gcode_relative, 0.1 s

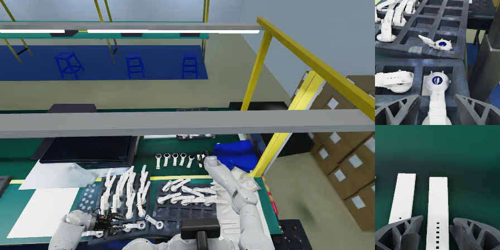R 670 -126 13, 64 6 -76, 11 -99 1, 33. L 205 388 106, 9 -80 -60, -99 -12 0, 34. Camera -82 51 1178, 71 -3 -71, -3 -100 1

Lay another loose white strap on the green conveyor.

T1 G91 G1 X-0.4 Y-0.5 Z6.2 A0.0 B0.0 C0.0 S33.9
